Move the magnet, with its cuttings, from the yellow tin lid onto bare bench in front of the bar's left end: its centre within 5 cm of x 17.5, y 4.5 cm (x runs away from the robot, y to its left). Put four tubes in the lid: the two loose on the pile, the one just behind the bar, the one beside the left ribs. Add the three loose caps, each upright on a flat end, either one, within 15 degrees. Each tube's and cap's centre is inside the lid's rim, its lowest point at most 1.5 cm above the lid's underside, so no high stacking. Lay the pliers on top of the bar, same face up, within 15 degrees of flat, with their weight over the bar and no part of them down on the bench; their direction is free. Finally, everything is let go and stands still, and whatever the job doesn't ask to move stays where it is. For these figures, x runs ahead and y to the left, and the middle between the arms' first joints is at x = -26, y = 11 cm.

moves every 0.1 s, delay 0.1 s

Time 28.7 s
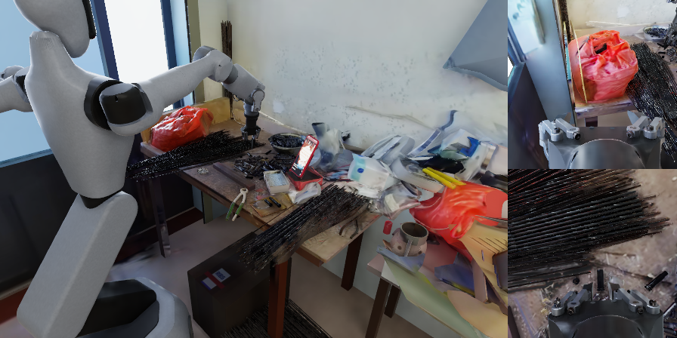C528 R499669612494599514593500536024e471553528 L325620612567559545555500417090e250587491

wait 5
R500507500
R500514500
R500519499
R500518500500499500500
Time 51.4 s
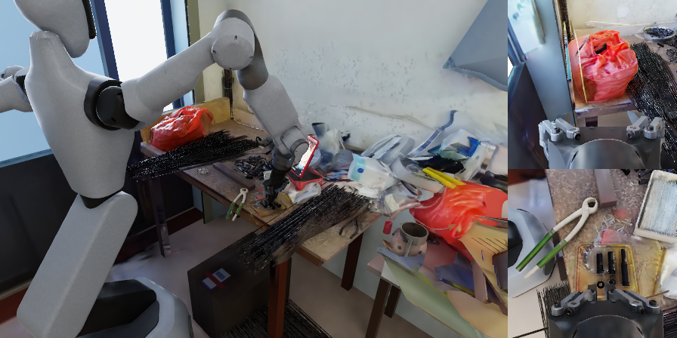C528 R518669498484595526586501551012e492525440 L325620612567559545555500417090e250587491

R495518499
R497514499
R501508500
R501504500
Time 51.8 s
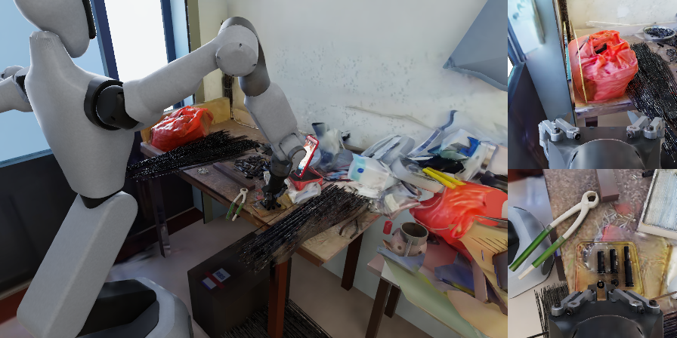C528 R517675498484595526586500550012e494528440 L325620612567559545555500417090e250587491

R501501500500501500507
R500501500500501500507
R500501500500500500506
hold
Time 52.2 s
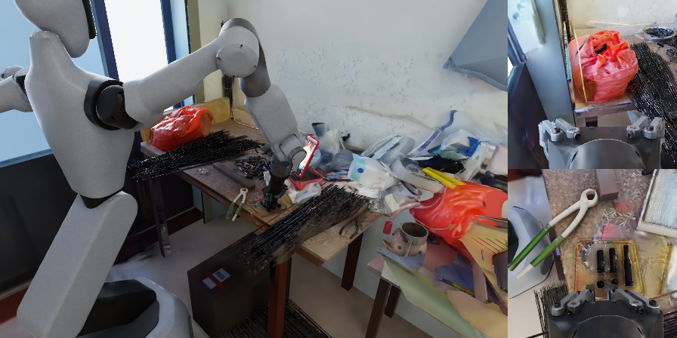C528 R517675498485595526587500550018e494529440 L325620612567559545555500417090e250587491

hold
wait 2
R500486501500501500500
R500471501500503500500
R500465523500510500500
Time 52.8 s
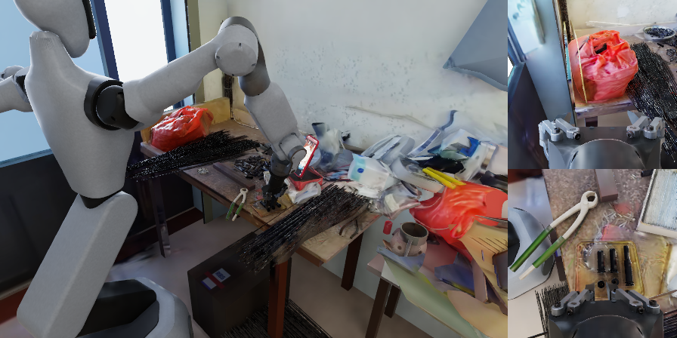C528 R517672498485595526587501549019e493527440 L325620612567559545555500417090e250587491

R498468543499516500500
R495479560500517500500
R495489566500517500500e510509517
R493498566499517501500e514515525
